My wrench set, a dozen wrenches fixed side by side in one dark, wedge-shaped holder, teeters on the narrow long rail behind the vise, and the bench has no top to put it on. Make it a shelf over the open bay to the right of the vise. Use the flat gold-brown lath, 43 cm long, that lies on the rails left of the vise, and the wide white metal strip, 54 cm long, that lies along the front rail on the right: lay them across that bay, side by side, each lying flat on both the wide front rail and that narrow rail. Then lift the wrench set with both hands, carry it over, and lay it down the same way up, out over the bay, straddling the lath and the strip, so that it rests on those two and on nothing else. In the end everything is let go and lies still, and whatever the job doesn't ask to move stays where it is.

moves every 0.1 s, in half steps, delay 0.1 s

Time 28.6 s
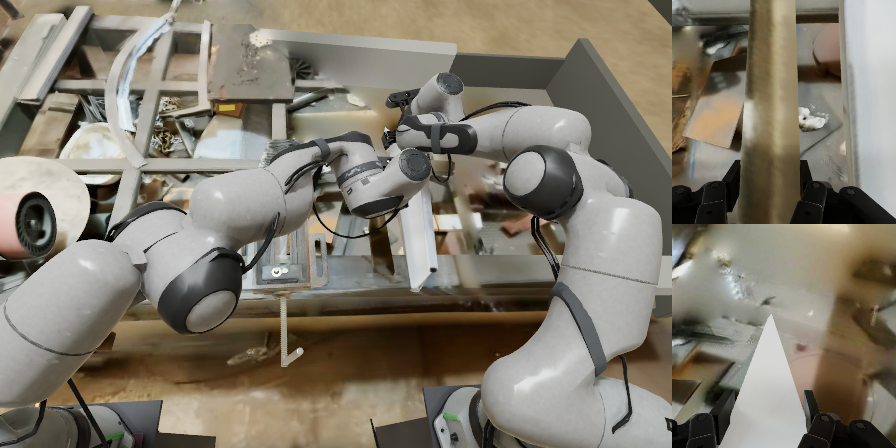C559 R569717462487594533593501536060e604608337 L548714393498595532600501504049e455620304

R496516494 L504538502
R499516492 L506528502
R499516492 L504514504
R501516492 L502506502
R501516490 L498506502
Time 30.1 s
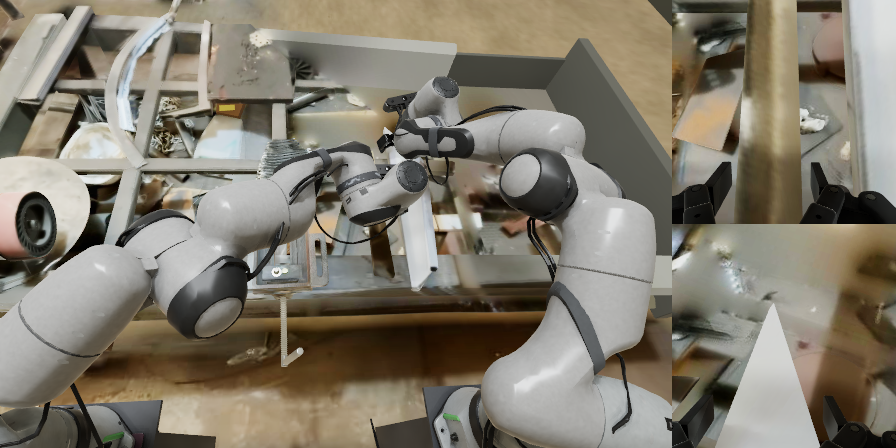C559 R568721462487594531593500538089e604611337 L549720393499594534600500505068e456625304

R500490496 L496490498
R500494494 L496492498
R500496494 L494496496
R501498492 L492500495
R501500492 L492502495
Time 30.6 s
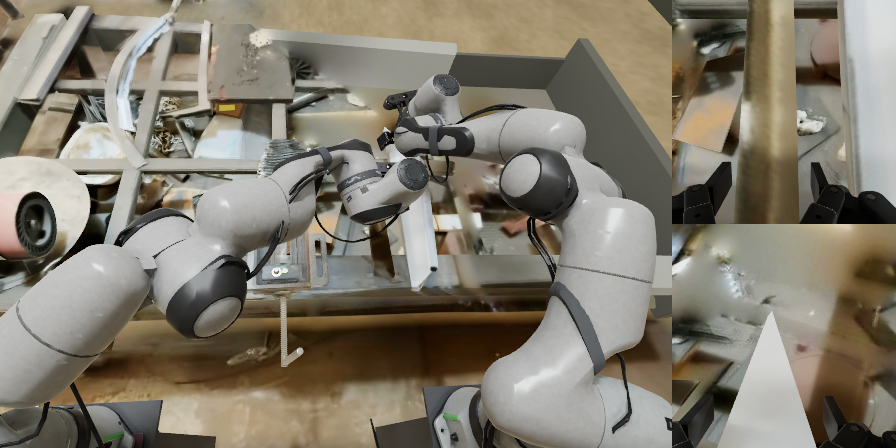C559 R568719463487594532593500537089e604610337 L550719393499594534600499505068e456624304

R501476490 L494480498
R503452490 L496456498
R499426488498496500500 L496434500
R493408485 L492422499
R474412472498486502500 L474422504496500498500
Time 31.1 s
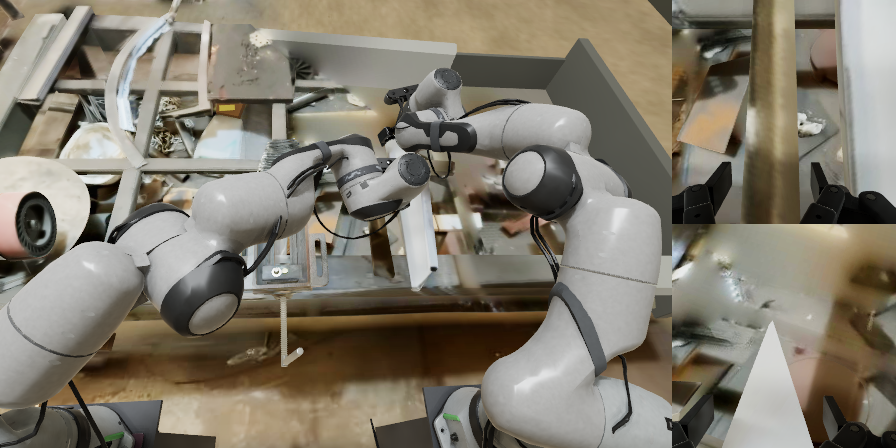C559 R568713463488594533593499537089e604607336 L549713394499594535600499505068e455619304

R457424461498478504500 L459426507494500496500
R443446452498470504500 L439440515491498491500
R438464447498468506500 L428448521489500485500
R455482457498474504500 L445468512489502485500
R453488456500472504500 L443472510489502483500
